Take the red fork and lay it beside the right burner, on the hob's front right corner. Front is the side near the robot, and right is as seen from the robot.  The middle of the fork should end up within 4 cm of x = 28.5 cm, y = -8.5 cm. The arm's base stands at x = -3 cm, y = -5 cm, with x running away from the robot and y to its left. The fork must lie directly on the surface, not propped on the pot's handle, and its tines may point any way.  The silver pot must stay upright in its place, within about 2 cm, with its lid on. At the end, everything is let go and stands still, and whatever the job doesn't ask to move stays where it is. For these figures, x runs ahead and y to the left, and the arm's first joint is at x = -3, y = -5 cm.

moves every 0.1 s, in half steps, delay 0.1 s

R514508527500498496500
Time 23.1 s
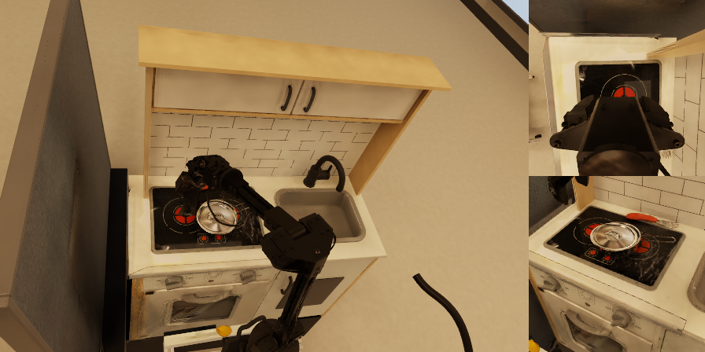C548 R497683382475596514516519403056

R527516550498496490500
R534518567497496488500
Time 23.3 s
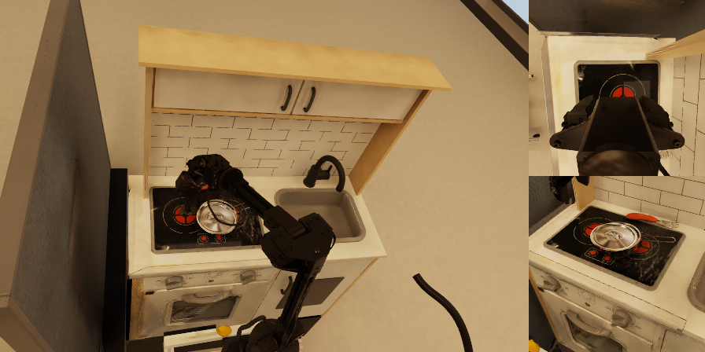C548 R497683385475596515518520404056

R542524571495498487500
R537522562494498488500
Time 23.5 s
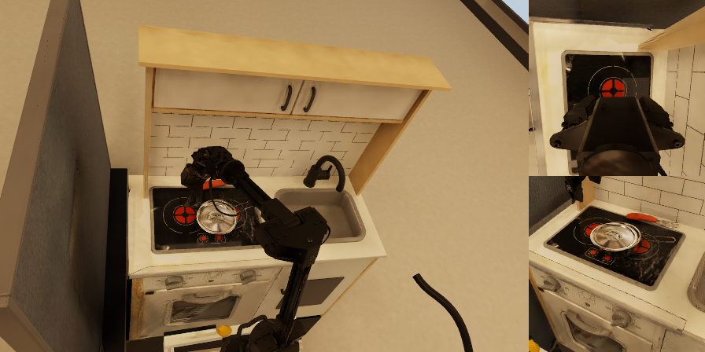C548 R499684389478596515520519404056

R539528558495498487500
R539530563495496487500
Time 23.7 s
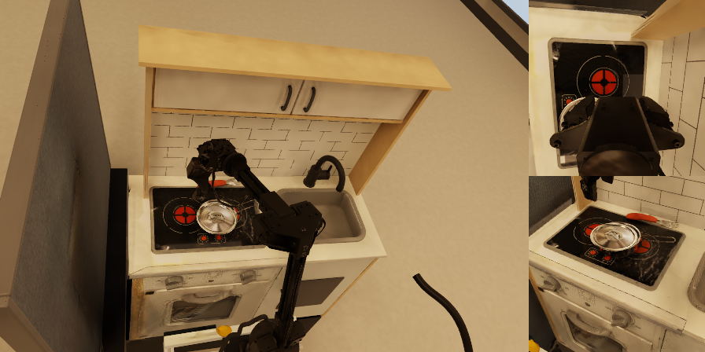C548 R502685396481597514521518404056

R536530555494498488500
R536540550494498488500
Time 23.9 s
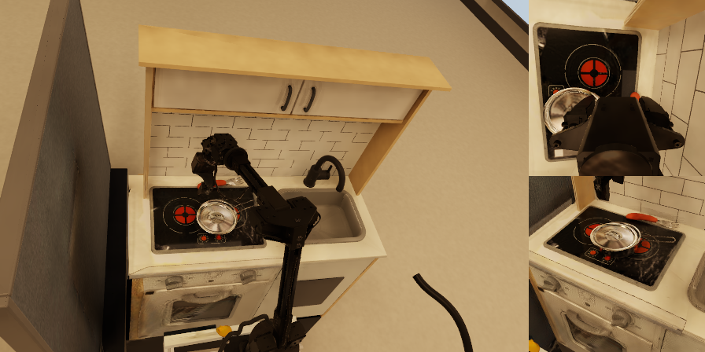C548 R506687403485598514524517404056

R532548544495496487500
R528548538494498488500
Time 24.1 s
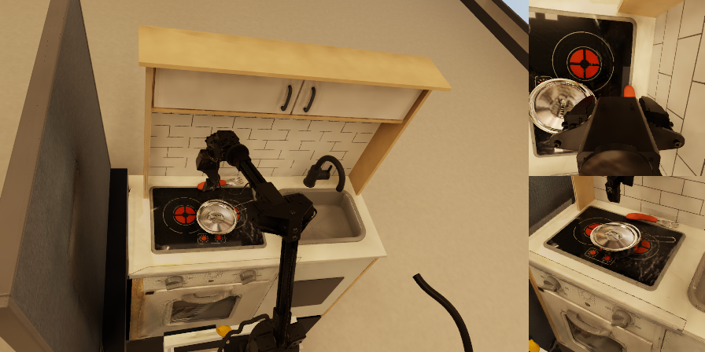C548 R508691408488598513525516405056

R521536526495498491500
R516532517496498494500
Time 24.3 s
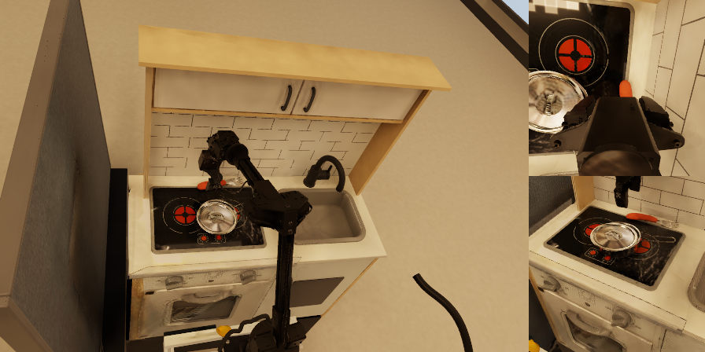C548 R510694411490599513526515405056

R514530513496498494500
R512528512497498492500
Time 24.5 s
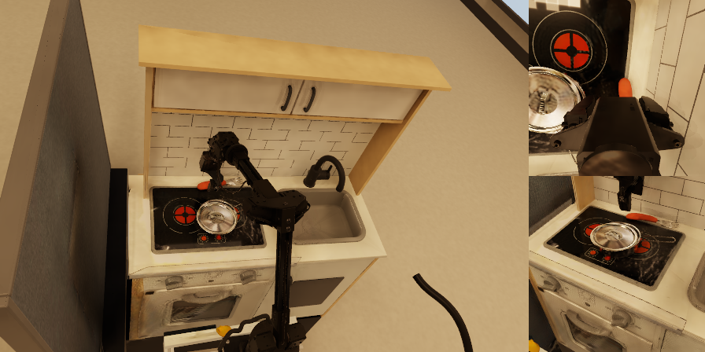C548 R511696412491599512527514405056

R511526510496498494500
R507520508
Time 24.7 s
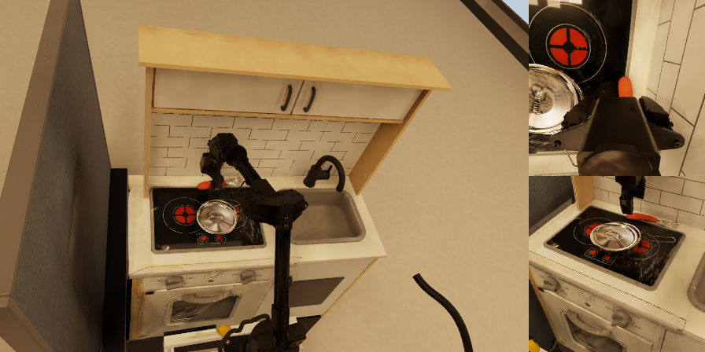C548 R512699413493599511527512405056

R509518509500498496500
R509520509
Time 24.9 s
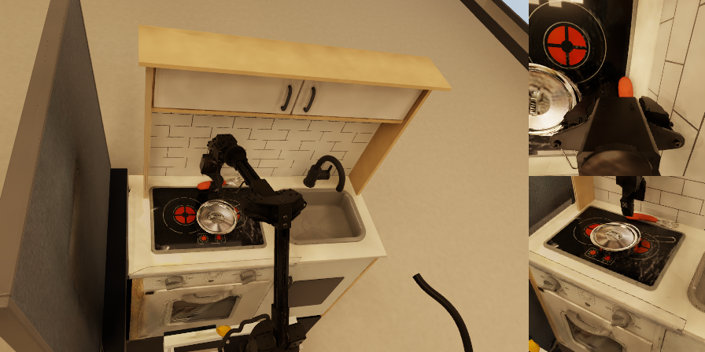C548 R512700413494599510528512405056

R509520509498498495500
R507516508
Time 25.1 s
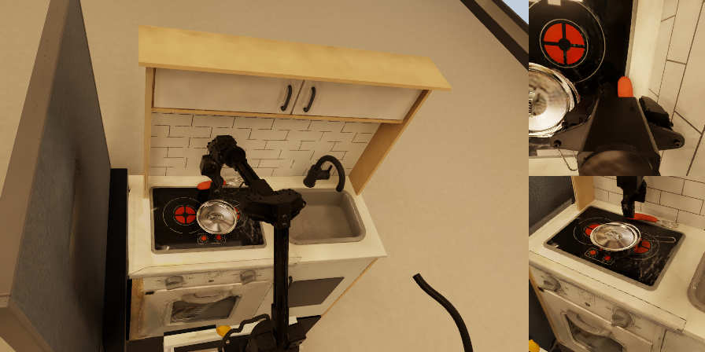C548 R512702414495599511528512405056

R506512505
R507506503
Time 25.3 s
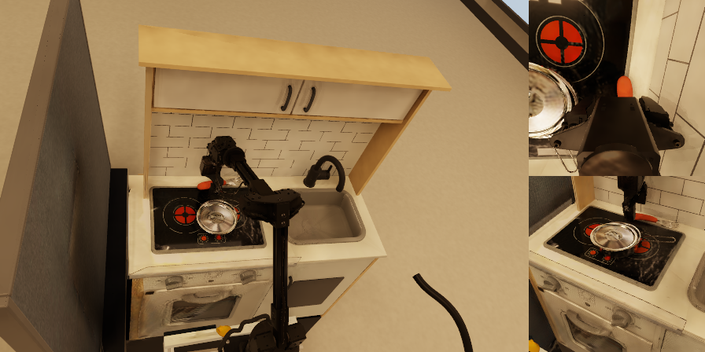C548 R512703414495599510528511405056

R507504503
R507506503
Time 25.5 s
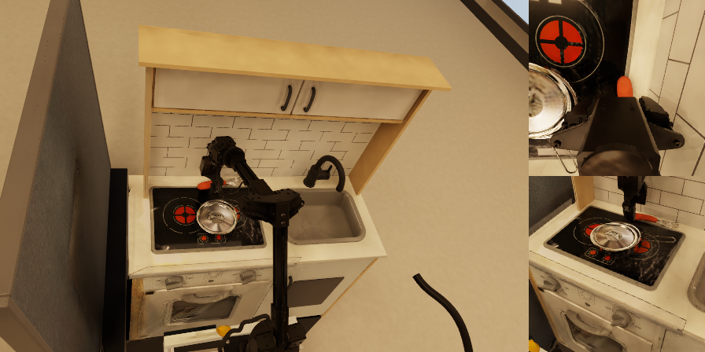C548 R512703414495599510528511405056

R505506503
R505504503
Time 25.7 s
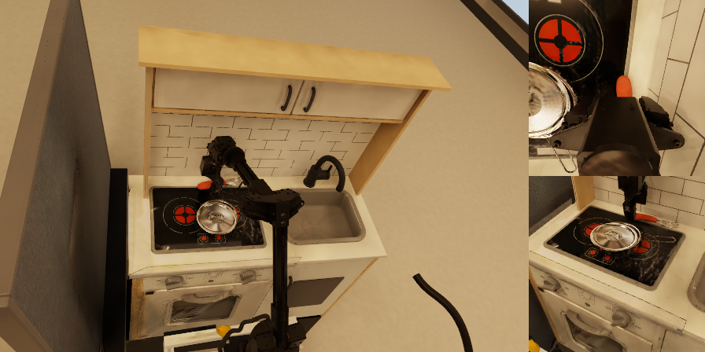C548 R512703414496599511529511405056

R504502502
hold
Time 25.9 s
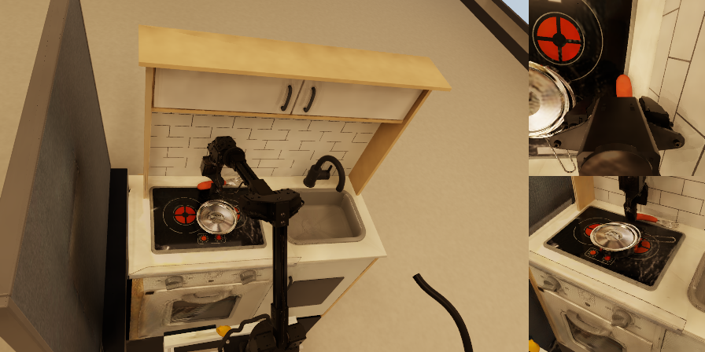C548 R513703415496599511529511405056

hold
hold
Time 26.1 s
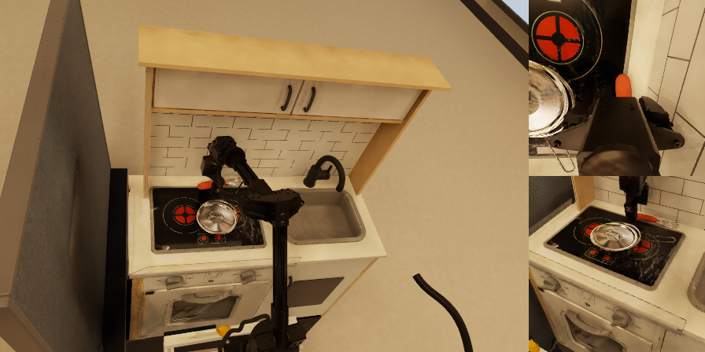C548 R513703415496599511529511405056

hold
R501514503
R505528504
R503534504
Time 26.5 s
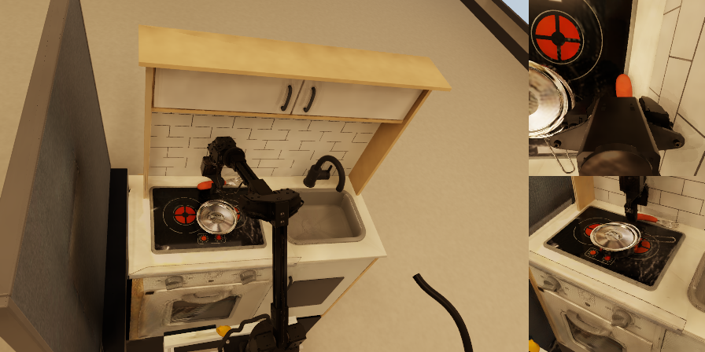C548 R513705415496599510529510405056

R501534503
R500528500
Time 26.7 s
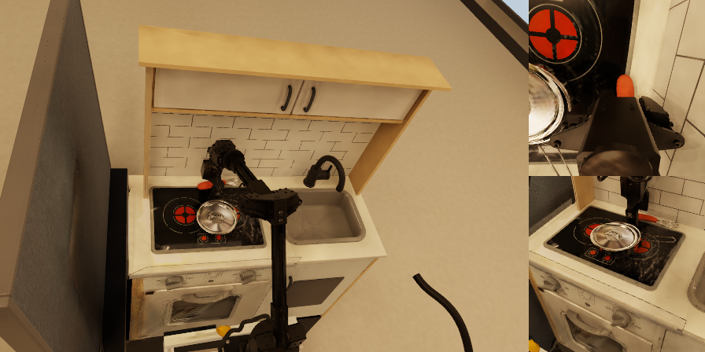C548 R514708415496599510529510405056

R500522500
R501518498494500499492
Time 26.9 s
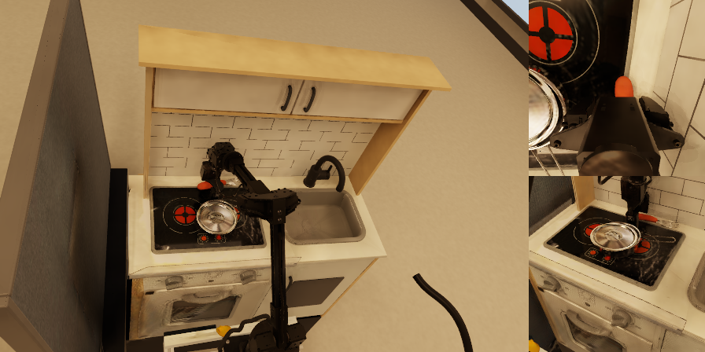C548 R513710416496599510529511405056

R500514496488500497492
R501516494490500498485
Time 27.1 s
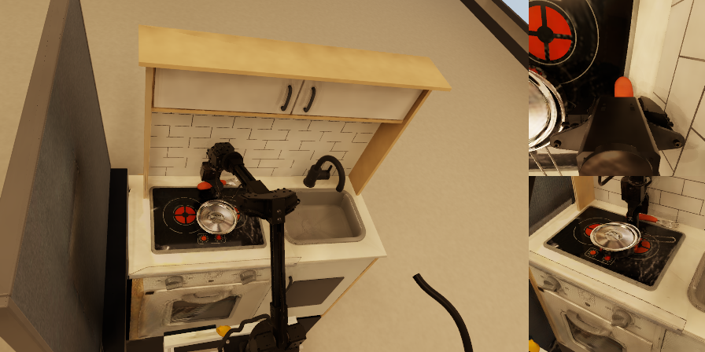C548 R513710416497600509529509405052

R501514498496500500485
R502512496498500499485
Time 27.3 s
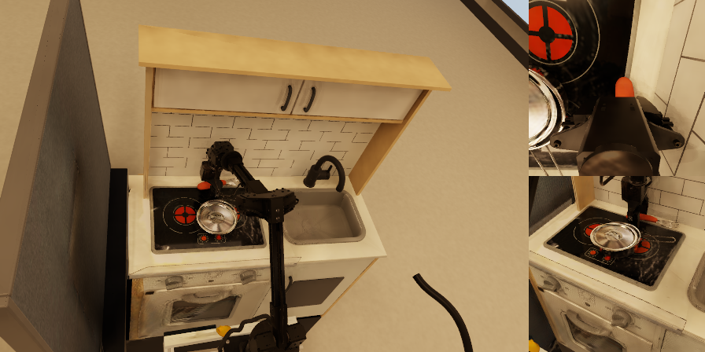C548 R513711416497600507530507405041

R501510498498502499485
R502512496497502501485
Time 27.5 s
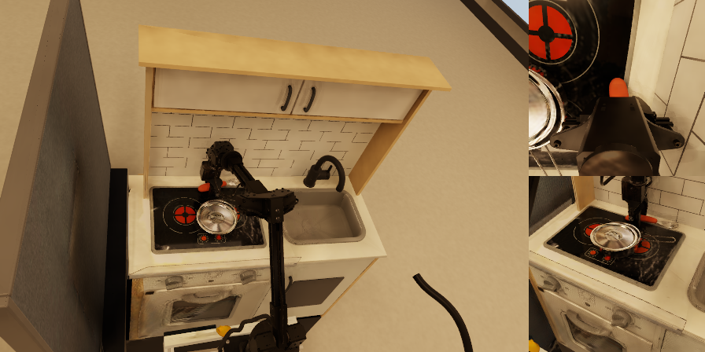C548 R513711416497600507530507405031

R502510496498502499485
R501508494498502499485
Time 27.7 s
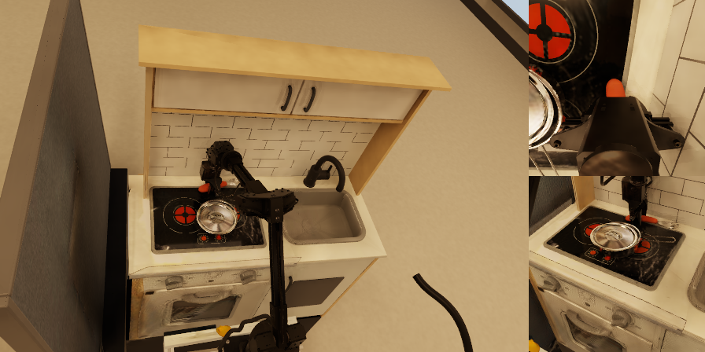C548 R513711417497600508531508405025

R500508496497502501485
R503508495497502501492
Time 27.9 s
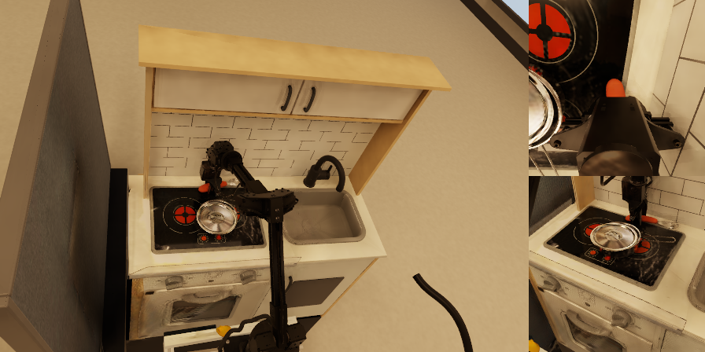C548 R513711417497600508531508405025

R500506496498502499492
R501478494498502499492
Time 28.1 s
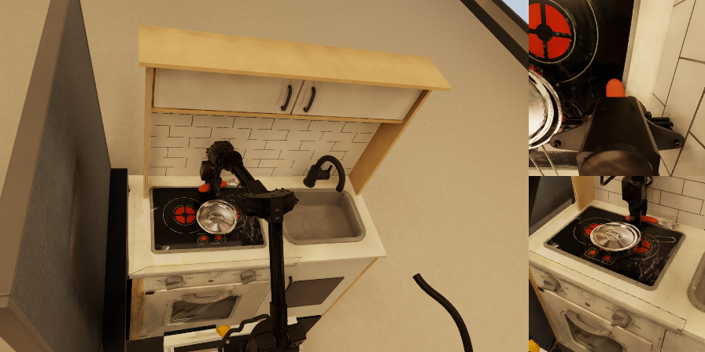C548 R513711417497600508531508405025

R501450494
R503414484
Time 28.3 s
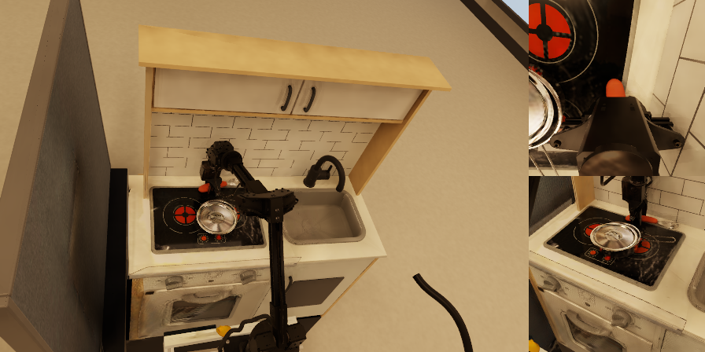C548 R513711417497600508531508405025

R506382474
R497406496509498504486
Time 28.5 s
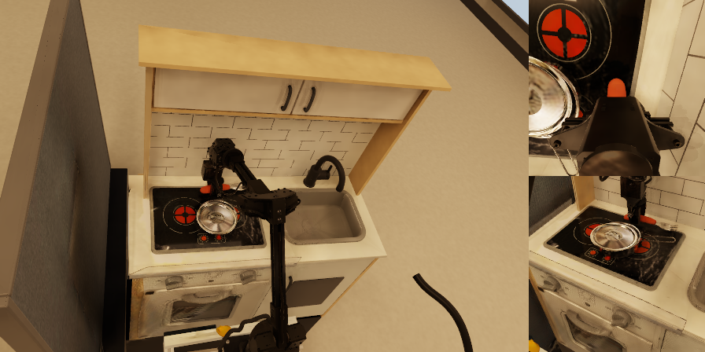C548 R515708413500600501530501404022

R493442506511498505492
R495470506507498503492
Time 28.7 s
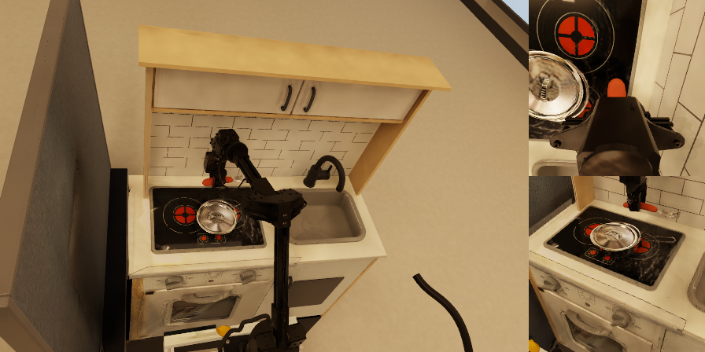C548 R515698412499600503530503405022

R496478505505498503492
R496478505
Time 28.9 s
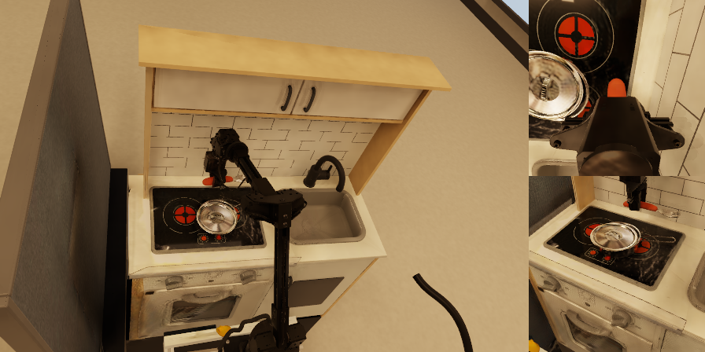C548 R515698412499600503530504405022

R496478505
R496480505
R496486503
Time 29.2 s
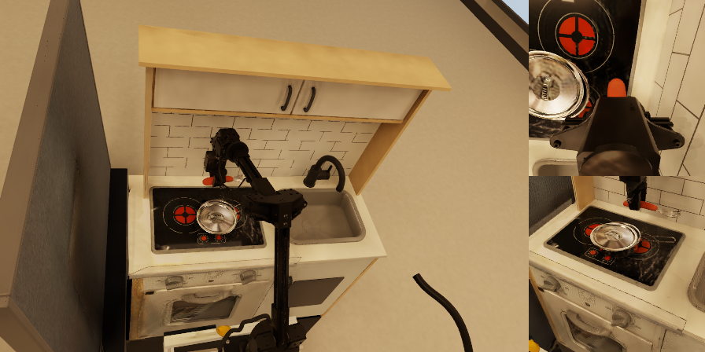C548 R515698412499600504530504405022

R497492501
R497494501
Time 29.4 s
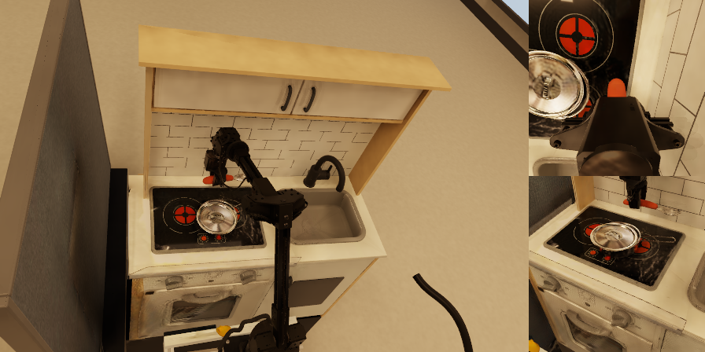C548 R515697412499600504530504405022

hold
hold
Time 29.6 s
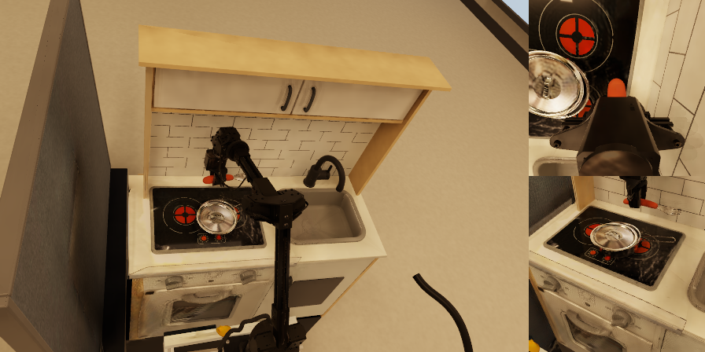C548 R515696412498600505530505405022

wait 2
R522494486502488501490
R547488471504474502490
R561484460505474504490
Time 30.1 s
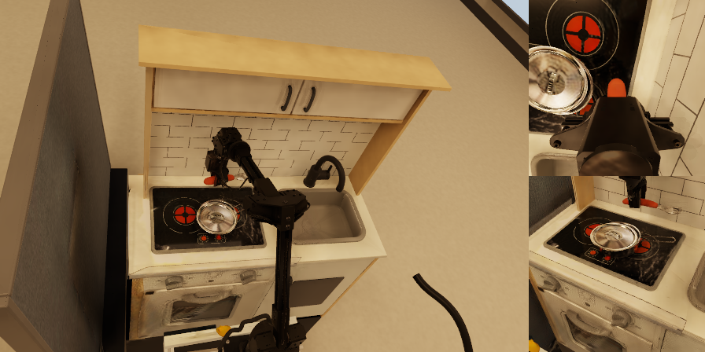C548 R517695410498600505537505407022

R566486458505476504490
R551490467505482503490
